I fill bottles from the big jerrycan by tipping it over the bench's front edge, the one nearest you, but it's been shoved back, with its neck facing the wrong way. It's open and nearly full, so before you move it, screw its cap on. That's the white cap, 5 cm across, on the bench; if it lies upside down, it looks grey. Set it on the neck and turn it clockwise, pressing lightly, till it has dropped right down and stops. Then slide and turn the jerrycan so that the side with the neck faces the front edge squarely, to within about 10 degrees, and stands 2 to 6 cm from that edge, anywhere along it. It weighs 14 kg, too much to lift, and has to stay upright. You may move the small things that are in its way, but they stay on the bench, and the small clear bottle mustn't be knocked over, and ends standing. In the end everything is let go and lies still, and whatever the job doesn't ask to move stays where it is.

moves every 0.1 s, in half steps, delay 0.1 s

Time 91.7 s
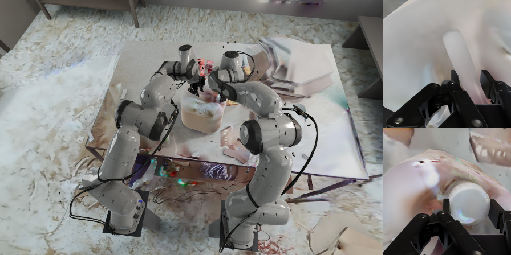C562 R551769442499600499506499400055e572666330 L518773454527596491566488574035e453683353

R525516374478520491490 L635508447499546482465e540546507
R526514376478518491490 L631508447499544482465
R519516375479520493490 L626504444497542484464e536542506
R515514372479522493490 L623504437495546485490e536542506
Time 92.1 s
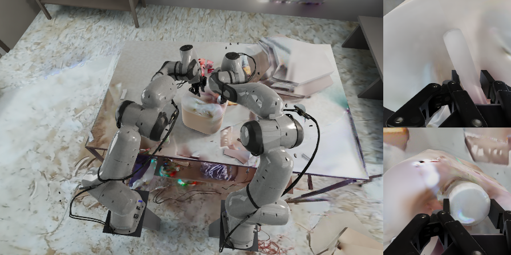C562 R552769439499600498501498400055e572664328 L520773454527596491571486569036e453684353

R510508368481526493490 L622510429493548485490
R511510362481530493490e492448430 L612518418492548487490
R512510356481534493490e491446424 L606520409490550488490
R512512356481530493490 L599526402486548490490e532526497
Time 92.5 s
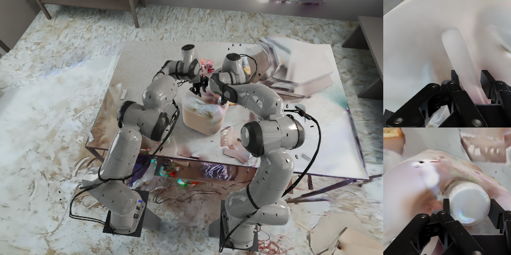C562 R553769437499600499494499400055e572663326 L522773453527596489576486563037e454686354

R512510364481524493490 L594522407486544490490
R510508368479522493490 L587526404486550490465e530524497
R512510368478520491490 L579528403487550492465
R510514377481518493490 L569532403485544494464
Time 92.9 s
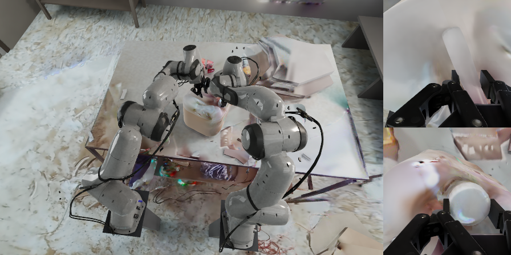C562 R553769433499600499486499401055e571661323 L524773452527595488579485560035e454686354

R510510381481516493490 L563538402483546495490e526520496
R510510377479516493490 L556540399483548497490
R509508383481514493490e493466444 L548536403481544497490e524516496
R509508383481514493490 L548536403481542497490e525516494
